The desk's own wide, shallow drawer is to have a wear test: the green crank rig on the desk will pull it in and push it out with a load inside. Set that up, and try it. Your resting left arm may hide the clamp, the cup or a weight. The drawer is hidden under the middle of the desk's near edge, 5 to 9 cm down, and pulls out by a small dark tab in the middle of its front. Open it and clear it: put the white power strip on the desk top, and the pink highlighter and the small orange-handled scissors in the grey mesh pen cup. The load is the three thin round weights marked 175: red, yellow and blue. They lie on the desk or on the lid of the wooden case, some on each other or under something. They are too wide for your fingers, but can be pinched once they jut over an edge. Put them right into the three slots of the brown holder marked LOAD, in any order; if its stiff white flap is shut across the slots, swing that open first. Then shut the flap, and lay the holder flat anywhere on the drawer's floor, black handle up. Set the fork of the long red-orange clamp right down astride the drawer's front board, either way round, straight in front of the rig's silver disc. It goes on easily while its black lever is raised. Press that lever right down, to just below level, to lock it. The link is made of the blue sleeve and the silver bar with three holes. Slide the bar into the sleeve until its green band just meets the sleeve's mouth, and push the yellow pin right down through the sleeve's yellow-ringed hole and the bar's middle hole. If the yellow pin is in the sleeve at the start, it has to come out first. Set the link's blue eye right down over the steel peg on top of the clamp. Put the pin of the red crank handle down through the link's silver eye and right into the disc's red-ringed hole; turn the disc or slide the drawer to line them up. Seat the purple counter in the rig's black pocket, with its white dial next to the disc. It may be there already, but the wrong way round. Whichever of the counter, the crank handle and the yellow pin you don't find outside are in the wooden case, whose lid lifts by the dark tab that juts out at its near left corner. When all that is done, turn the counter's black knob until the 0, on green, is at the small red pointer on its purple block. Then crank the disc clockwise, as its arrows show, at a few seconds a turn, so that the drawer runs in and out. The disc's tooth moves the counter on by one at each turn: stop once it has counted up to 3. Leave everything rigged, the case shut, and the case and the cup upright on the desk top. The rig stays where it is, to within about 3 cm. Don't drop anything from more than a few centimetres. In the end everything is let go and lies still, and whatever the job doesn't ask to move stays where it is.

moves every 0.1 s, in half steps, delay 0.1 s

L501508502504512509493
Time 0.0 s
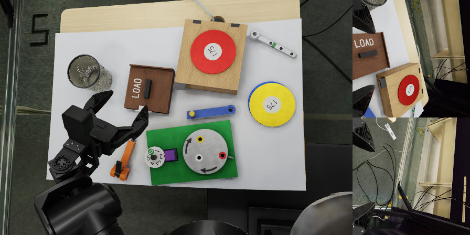C578 R638668334479557579597500525093e623629203 L441671283531560574592500461093e475615171

L501516504505524520493
L501524502504528524488e443474494
L503524503504530522491e437470495
L504528499504530524488
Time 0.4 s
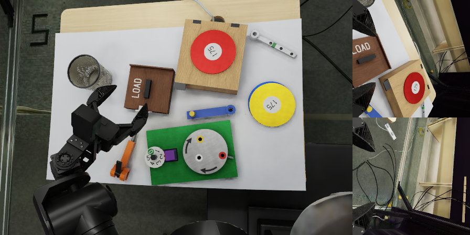C578 R638668334479557579597500525093e623629203 L442674285535562571582517445081e469613171

L502526501504528524491
L501524502504530522488
L498522506506530523491
L498522506506528524488
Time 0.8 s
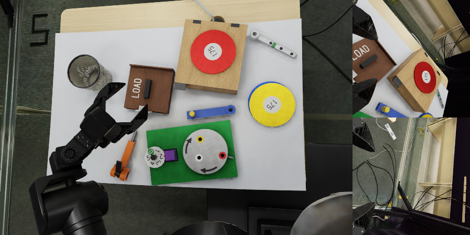C578 R638668334479557579597500525093e623629203 L442679285539565565564532430068e461610174

L501522504506528524492
L501516504506528523492
L499514504506528523495
L499510504506528523500
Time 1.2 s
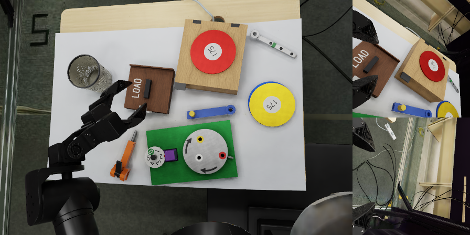C578 R638668334479557579597500525093e623629203 L443682286540569560541545421058e455609178

L499508502506528524500
L498508501506530524500
L499506502506530523500e465482519
L497506503506528523500
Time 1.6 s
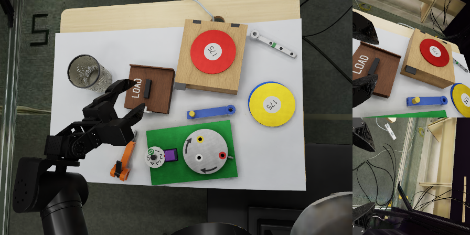C578 R638668334479557579597500525093e623629203 L443683287540573555515555417058e449606182

L500508500506528524500
L499508502506528524495
L499506504506530523495
L499504504506530523495
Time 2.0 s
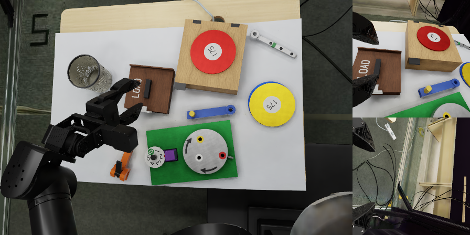C578 R638668334479557579597500525093e623629203 L443685287538578550487558420054e444604185

L499506504506528524500
L501504504506528523500
L503502505508530523500
L501504504508530523500
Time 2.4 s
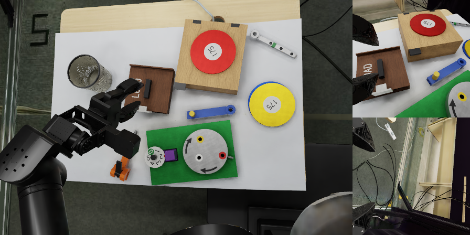C578 R638668334479557579597500525093e623629203 L442687287534582546461557428052e441601188

L503504505506530523500
L503504505506530523500
L504502507508530523500
L503502505508530523495
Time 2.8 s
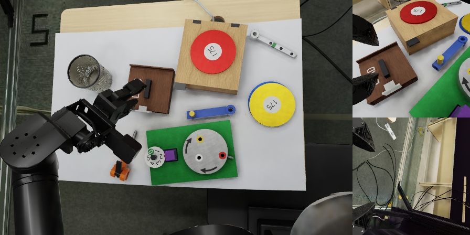C578 R638668334479557579597500525093e623629203 L442688288529585544437551442052e438599190

L504504501506530523495
L504506501506530524495
L506506502506530524500
L506504502506530523500
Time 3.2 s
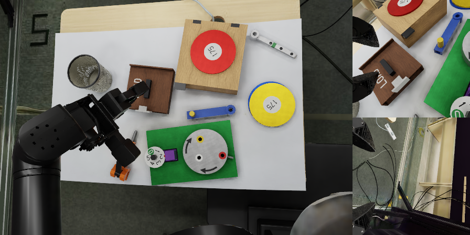C578 R638668334479557579597500525093e623629203 L442690288522588542416539462046e435596190

L506504502506530523500
L504506501506530523500
L506506500506530523500
L504506499506530523500
